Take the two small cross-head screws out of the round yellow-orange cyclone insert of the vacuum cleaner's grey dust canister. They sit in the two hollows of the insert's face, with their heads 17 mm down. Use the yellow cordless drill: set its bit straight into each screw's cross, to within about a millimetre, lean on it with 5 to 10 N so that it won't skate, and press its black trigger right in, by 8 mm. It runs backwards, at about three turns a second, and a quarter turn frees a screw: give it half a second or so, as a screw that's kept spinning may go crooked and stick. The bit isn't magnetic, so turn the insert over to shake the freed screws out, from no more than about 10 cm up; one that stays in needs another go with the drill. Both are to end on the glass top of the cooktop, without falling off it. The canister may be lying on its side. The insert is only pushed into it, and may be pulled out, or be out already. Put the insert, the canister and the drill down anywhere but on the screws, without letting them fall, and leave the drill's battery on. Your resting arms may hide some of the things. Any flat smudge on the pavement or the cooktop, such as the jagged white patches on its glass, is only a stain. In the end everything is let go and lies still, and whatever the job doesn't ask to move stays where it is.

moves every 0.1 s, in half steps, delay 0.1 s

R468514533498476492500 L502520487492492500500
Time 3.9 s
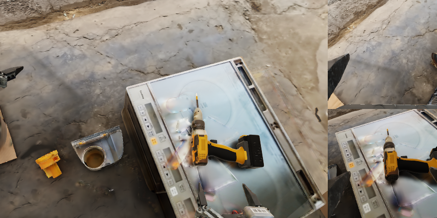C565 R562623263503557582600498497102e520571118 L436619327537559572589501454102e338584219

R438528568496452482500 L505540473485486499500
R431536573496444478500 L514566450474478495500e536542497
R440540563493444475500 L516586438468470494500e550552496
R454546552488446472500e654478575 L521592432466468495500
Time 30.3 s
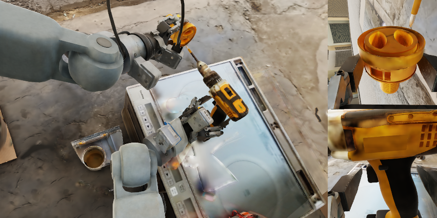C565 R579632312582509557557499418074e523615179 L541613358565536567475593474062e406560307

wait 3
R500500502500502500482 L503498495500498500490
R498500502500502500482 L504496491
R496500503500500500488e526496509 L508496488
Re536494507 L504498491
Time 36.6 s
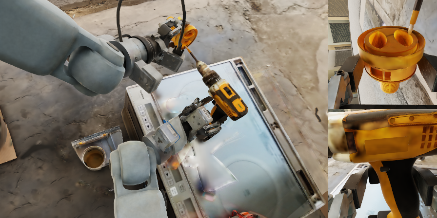C565 R578631312582509556556499417057e527615181 L542613356565536567475593473062e422531310

L508498490
L505500493
L503500495
hold
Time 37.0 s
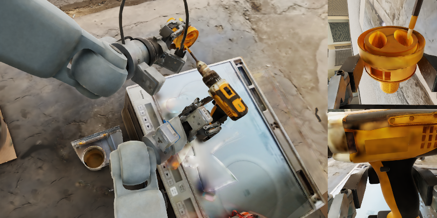C565 R578631312582509556556499417057e527615181 L543613355564536567475593474062e423531310

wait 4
L502500498
L505500493
L505500493
L505502493
L503500495
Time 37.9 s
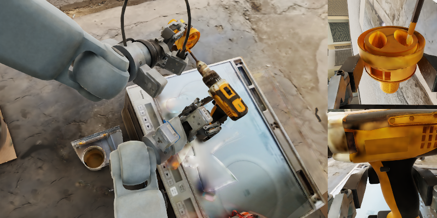C565 R578631312582509556556499417057e527615181 L544613354564536567475593473062e424532310

L503500493
L503500495
L505502495
L505500493
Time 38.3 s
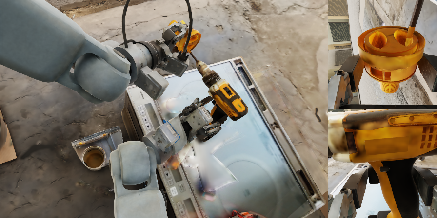C565 R578631312582509556556499417057e527615181 L544613352564536567475593473062e424532310

L503498493
L505498493
L508498488
L511498485
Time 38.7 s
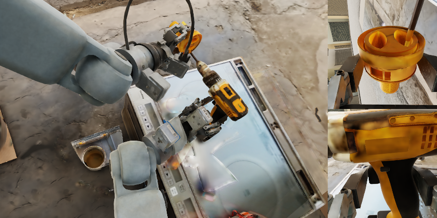C565 R578631312582509556556499417057e527615181 L545613352564536568475593473062e425532310

L512498481e514490497
L511500483e512490498
L511500483
L509502486
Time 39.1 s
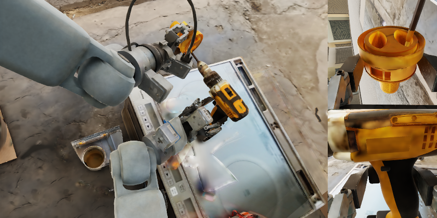C565 R579631312583509556556499417057e527615181 L545612351563536569475593474062e427531310

L509502486
L509502486
L509502486
L507502486
L507502486
L507502486
L508504488
L508504488
L508504488
L508502488
L508504488
L508504488
L508502488
R502500498500500500481 L509504486
R503500495500500500481 L511504483
R500500500 L511504483
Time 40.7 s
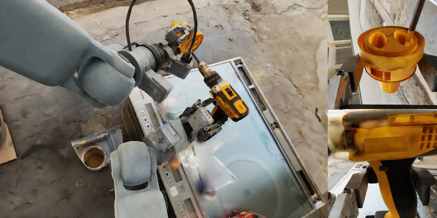C565 R579631311583509555555499417050e528615180 L545612351563536569475593474062e427531309

R493500507500498502504e517496505 L509504484
R492500510500498502511e518496509 L507504484
R490500510500498500509 L509506482498506498490
R493500506 L496508501496506499490
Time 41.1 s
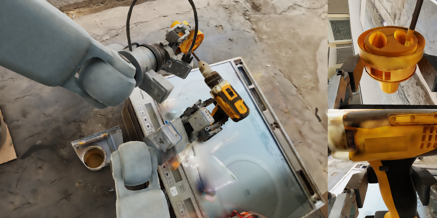C565 R579631311583509555555499417055e530614181 L546612351563535569476594475062e427531309

R495498505 L482512520494508499490
R497498505 L472510534
L465504548
L468496552
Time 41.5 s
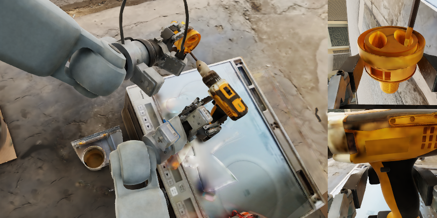C565 R578631312582509556556499417057e530614181 L544614353568537563475593472062e423529310

L469494549504494501490
L480502531
Re510498500 L485512517
Re512496500 L487528507
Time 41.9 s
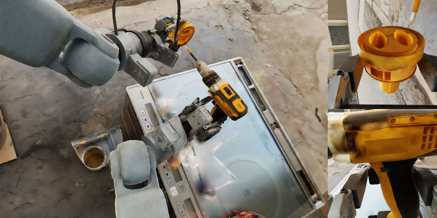C565 R578631312583509556556499417057e530614181 L540614358567537565475593473062e421529311

L488534502
L490532502
L495522503e494528499
L496514503e494524499
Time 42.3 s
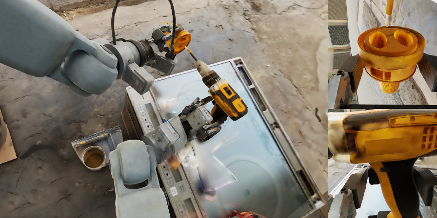C565 R578631312583509556556499417057e531614182 L540620356567537565475593473062e422533310

L495510505
L492504510
L496500509
L499498504
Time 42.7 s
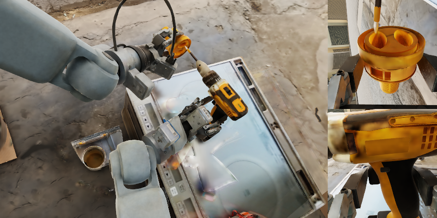C565 R578631312583509556556499417057e531614182 L540622354567537565475593472062e422536310

L500498502
L498498502
L498500502
L495500507
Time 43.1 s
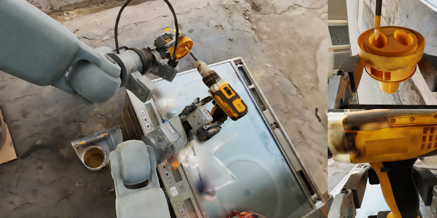C565 R578631312583509556556499417057e531614182 L542622353567537565475593473062e423537310

L494500509
L492500512
L492500512
L492498512
L492498512
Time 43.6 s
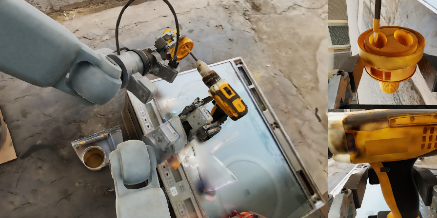C565 R578631312583509556556499417057e531614182 L542622353567537565475593473062e423537310

L494498509
L497498505
hold
hold
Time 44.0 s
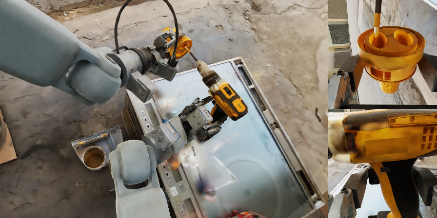C565 R579631312583509556556499417057e531614182 L541622354566537566475593473062e423537310

hold
L501500496
L504500491502496500490
L507500486
L512504479
L509502486
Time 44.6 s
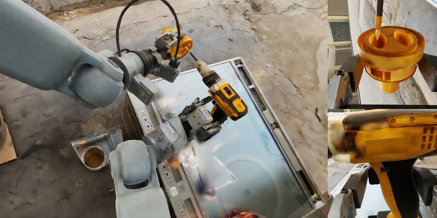C565 R579631312583509556556499417057e531614182 L541621353564536568476593474062e424538310

L508504488
L508504488
L506504489
L506502489
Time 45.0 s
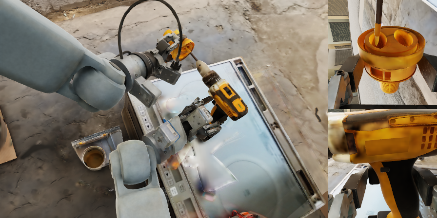C565 R579631312583509556556499417057e531614182 L542621352565536567476593474062e424538310

L506502489
L507502486
L507502486
L510500482
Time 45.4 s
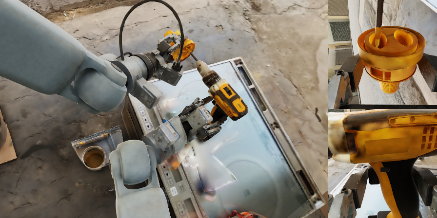C565 R579631312583509556556499417057e531614182 L543621351564536568476593474062e425539309

L512500479
L516502476
L517502472
L515504472
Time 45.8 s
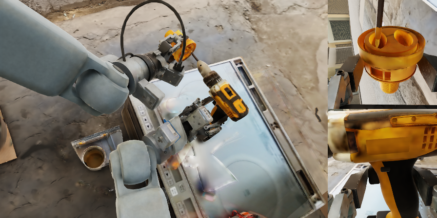C565 R579631312583509555556499417057e531614182 L543621351563535569476594474062e426539309

L513506475496506499490
L510504482
L509502486
L509502486
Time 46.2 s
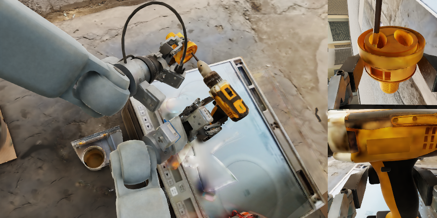C565 R579631312583509555556499417057e531614182 L544621349564536568476593473062e426539309

L509502486
L507502486
L507502486
L507502486
L507502486
L508502488
L508502488
L508502488
L508502488
L508502488
L506502489
L506502489
R500500498500498500481 L509502486
R503500493500498500481 L509502484
R500500498 L509502484
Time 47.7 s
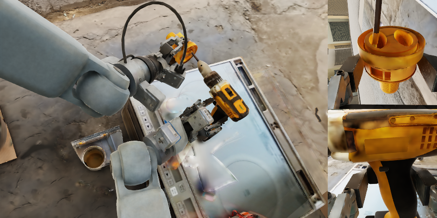C565 R579631311583509555556499417050e531614181 L544621349564536568476593473062e426539309

R493500507500498502504 L509502484
R492500510500498502512 L507502486
R492500510500498502509 L509504484
R495500505 L496508501
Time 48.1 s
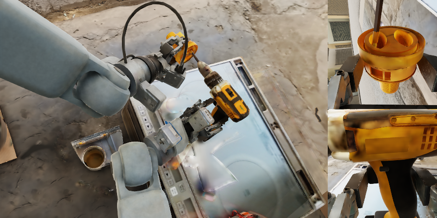C565 R579631311582509556556499417055e532614181 L544620349564536568476593474062e426539309

R496500503 L484510520
R496500503 L473510536
L467504548
L465496556
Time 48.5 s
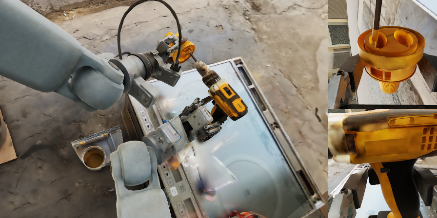C565 R578631312582509557557499418057e531614181 L542622351567537565476593472062e423538310

L466494554
R502502498500502500519 L480518533498506498490
R502502498500502500519 L491542516491516498490
R494498493500502500513 L493564506487520497490
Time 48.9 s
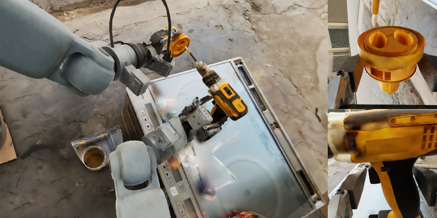C565 R578631312582510556557500418067e531614181 L540624356571537560475593471062e420537310

R487496488 L496568503487522497490e479546498
R486500491 L492548510494514499490e477542499
R483500487 L502534500495506497490
R476498482 L523530475493510495490
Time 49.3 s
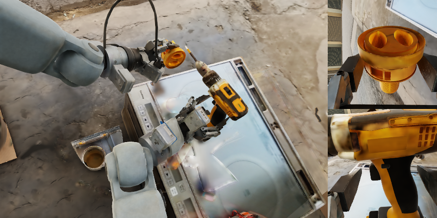C565 R576631311582509556556500417075e530614180 L541635353580540546473591468062e417544310

R471500479 L527538462491512498490
R468500474500498500500 L524536467494510499490e504542491
R463498471498496500500 L525536464496510499490e502548489
R461498469e476496462 L529534461493508495490
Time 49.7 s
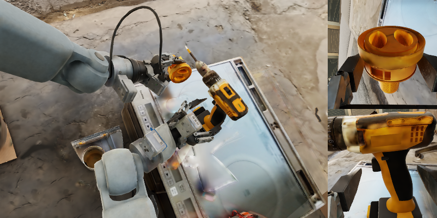C565 R570630307582509557557499418075e528614177 L548642343585540534471590466062e420550309

R475496479e478498474 L516522480495504497490
R477502470495486505500 L517522482496506499490
R473500459493474506500 L523528475496508499490
R473502448489468506500 L515522483526516509490e511522492
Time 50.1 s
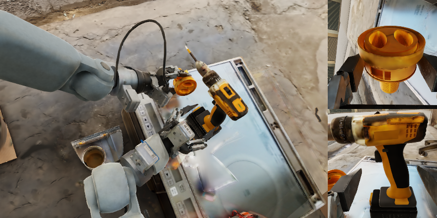C565 R564630302577512562563499422075e529611168 L554647335588540526471589464062e423556307

R473502450489466508500 L497512505557522517490e508502498
R479496449489466508500e569418406 L491500524571524520490
R479498449489464508500e572406414 L494498520582530522490
R479498447489464508500 L497496515584534524490
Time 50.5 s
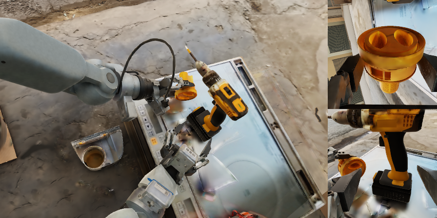C565 R558631293558522579581498441075e543597150 L555649332588540526457590509062e427555306

R482498451489468506500 L493500516578530523490e524476499
R489496467493480504500 L492498520550518514490e498496502
R491496475495484503500 L494496520537510509490
R489500478495484505500 L495498515543512510490
